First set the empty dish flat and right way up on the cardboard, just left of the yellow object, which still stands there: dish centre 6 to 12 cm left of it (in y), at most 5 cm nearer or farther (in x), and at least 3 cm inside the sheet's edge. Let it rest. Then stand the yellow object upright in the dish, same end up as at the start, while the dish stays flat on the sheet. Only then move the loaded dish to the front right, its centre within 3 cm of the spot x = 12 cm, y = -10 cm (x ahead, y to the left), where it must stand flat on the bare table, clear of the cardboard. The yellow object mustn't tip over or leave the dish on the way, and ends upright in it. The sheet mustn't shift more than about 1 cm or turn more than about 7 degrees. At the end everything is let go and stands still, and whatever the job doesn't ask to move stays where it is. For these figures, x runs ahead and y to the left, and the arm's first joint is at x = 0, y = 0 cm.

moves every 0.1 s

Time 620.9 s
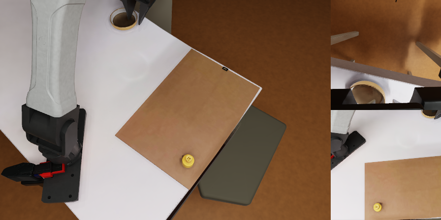C563 R479633385491599504587510451031

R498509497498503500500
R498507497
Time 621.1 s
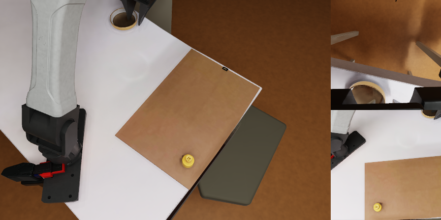C563 R479633384491599504586510451031

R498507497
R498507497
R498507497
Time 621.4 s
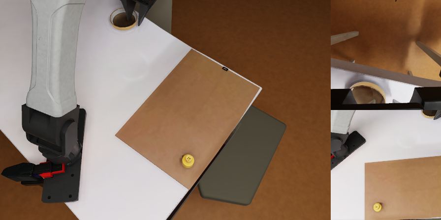C563 R478633384491599504586510450031

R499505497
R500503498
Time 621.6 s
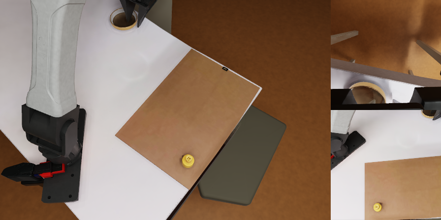C563 R478634384490599503585510449031

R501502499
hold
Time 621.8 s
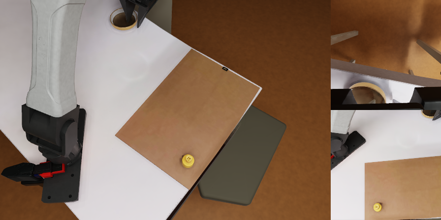C563 R478634384490599503585510448031

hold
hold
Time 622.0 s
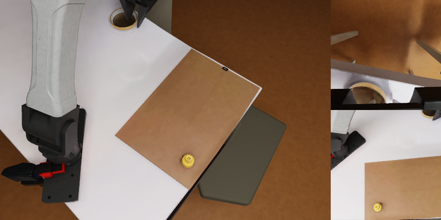C563 R478635384490599503585510448031

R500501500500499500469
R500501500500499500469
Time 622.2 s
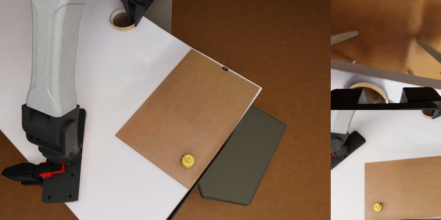C563 R478635384490599503585510448016

R500500500500500500484
hold
